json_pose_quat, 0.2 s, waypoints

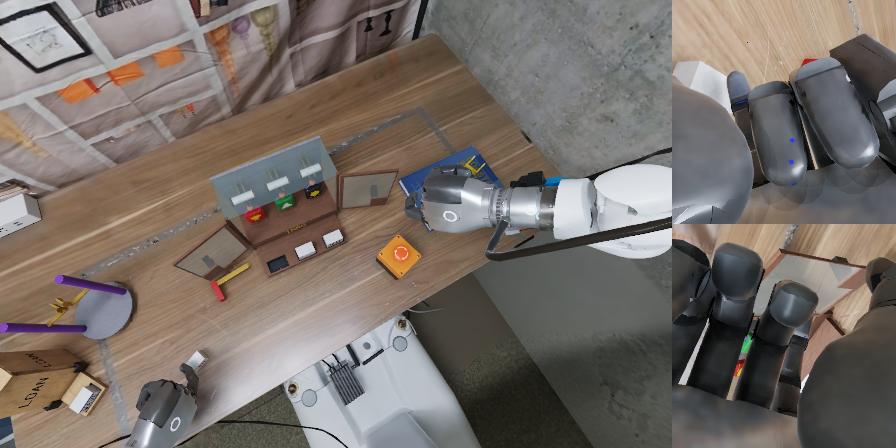R 482 -262 253, 65 -36 -67, -48 -88 -1, 42, tips -53 -133 240, -51 -187 240, -11 -127 172, 11 -127 167, 23 -134 139. L 427 364 69, 74 37 -56, 44 -90 -1, 60, tips -80 131 221, -80 203 221, -32 148 128, -13 151 125, 2 166 111. Camera 351 12 776, 29 -16 -94, -47 -88 0
{"right": {"position": [0.482, -0.262, 0.253], "rotation": [0.099, 0.885, -0.229, 0.393], "gripper": 0.042, "thumb": [-0.053, -0.133, 0.240], "index": [-0.051, -0.187, 0.240], "middle": [-0.011, -0.127, 0.172], "ring": [0.011, -0.127, 0.167], "little": [0.023, -0.134, 0.139]}, "left": {"position": [0.427, 0.364, 0.069], "rotation": [0.110, -0.862, -0.198, -0.453], "gripper": 0.060, "thumb": [-0.080, 0.131, 0.221], "index": [-0.080, 0.203, 0.221], "middle": [-0.032, 0.148, 0.128], "ring": [-0.013, 0.151, 0.125], "little": [0.002, 0.166, 0.111]}}

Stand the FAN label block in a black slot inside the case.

{"right": {"position": [0.482, -0.261, 0.254], "gripper": 0.044, "index": [-0.050, -0.187, 0.240]}, "left": {"position": [0.420, 0.344, 0.066], "rotation": [0.102, -0.866, -0.189, -0.452], "gripper": 0.062, "index": [-0.079, 0.203, 0.221]}}
